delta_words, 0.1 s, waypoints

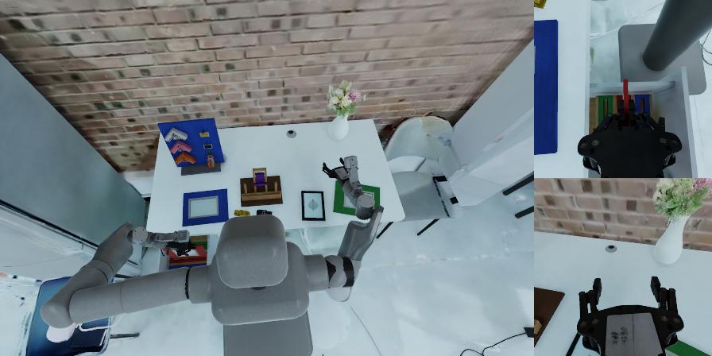R 271 1000 607, -28 28 92, 96 -1 29, 70. L -339 1190 303, 66 75 5, 7 1 -100, 6. Camera 1220, -1 88 47, 100 1 0

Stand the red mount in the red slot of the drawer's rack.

L left 5 down 4 near 1 tipright 2 close 6
